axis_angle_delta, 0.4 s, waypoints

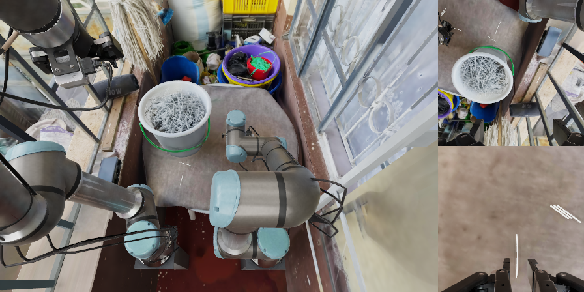R 413 -105 59, 0 0 -100, -100 -6 0, 25. L 275 237 718, 47 16 -87, -34 94 0, 87. Camera -135 -47 1064, 52 1 -86, 1 -100 -1

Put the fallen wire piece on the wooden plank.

right position: 0.0 0.0 -4.7; rotation: -0.03 0.03 1.00 0.3; gripper: 1.2
